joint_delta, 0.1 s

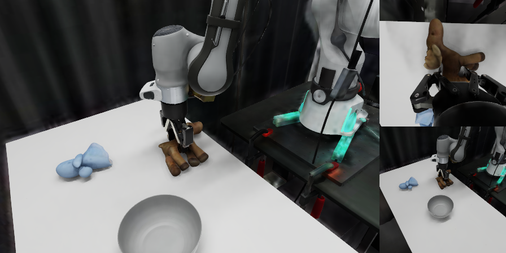R joints -16 22 -6 -142 6 165 -31, 426 -191 35, -1 -1 -100, -6 100 -1, 71. Camera 699 365 519, -41 -72 -56, -85 52 -5

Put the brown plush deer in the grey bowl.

R492515508505506512494501
